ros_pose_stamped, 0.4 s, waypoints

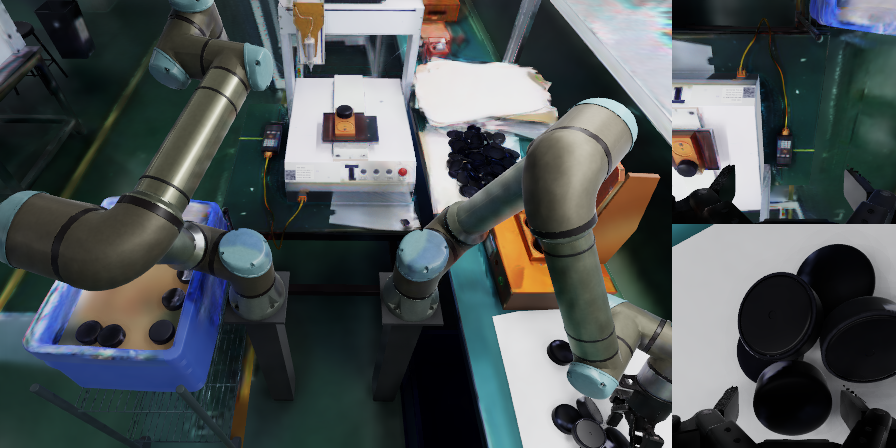R -358 -620 34, -38 13 -92, 89 -22 -40, 83. L 377 271 436, 47 1 -88, 0 100 2, 88. Camera -562 -6 998, 64 0 -76, 1 -100 1
right_pose: {position: {x: -0.3578, y: -0.6201, z: 0.0339}, orientation: {x: -0.773, y: -0.600, z: 0.111, w: 0.173}}
right_gripper: {position: 0.0826}
left_pose: {position: {x: 0.3767, y: 0.2707, z: 0.4358}, orientation: {x: 0.002, y: 0.970, z: 0.007, w: 0.245}}
left_gripper: {position: 0.0876}

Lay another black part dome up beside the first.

right_pose: {position: {x: -0.3587, y: -0.6194, z: 0.0309}, orientation: {x: -0.773, y: -0.601, z: 0.108, w: 0.170}}
right_gripper: {position: 0.0245}
